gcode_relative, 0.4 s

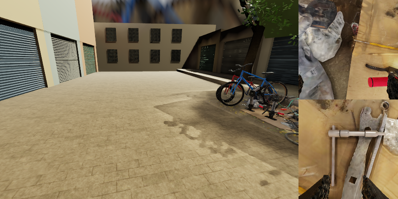R 371 -16 84, 45 11 -89, 34 -94 5, 37. L 279 269 303, 46 -1 -89, -4 -100 -1, 94. Camera -2946 -2132 1131, 22 93 -28, 97 -23 0

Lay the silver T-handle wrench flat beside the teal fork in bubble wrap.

T1 G91 G1 X7.0 Y14.4 Z-35.9 A-0.1 B-0.4 C0.8 S35.8
